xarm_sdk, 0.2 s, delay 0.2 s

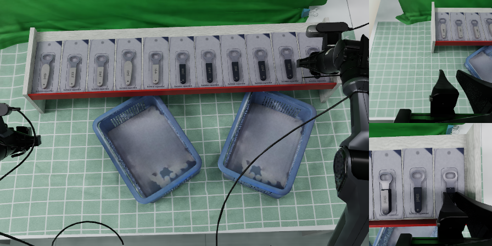R 523 -353 126, 37 -1 -93, 2 -100 2, 20. L 321 387 198, 55 -1 -83, 0 -100 1, 34. Camera 28 11 1024, 35 -1 -94, -2 -100 0
right.set_servo_cartesian([523.4, -352.5, 125.8, 178.8, -21.8, 1.5])
right.set_gripper_position(169)
left.set_servo_cartesian([320.7, 387.2, 197.6, 179.5, -33.6, 0.4])
left.set_gripper_position(285)

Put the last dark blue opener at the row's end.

right.set_servo_cartesian([522.7, -353.1, 127.3, 178.7, -21.2, 2.0])
right.set_gripper_position(281)
left.set_servo_cartesian([320.5, 387.1, 197.5, 179.5, -33.6, 0.3])
left.set_gripper_position(289)
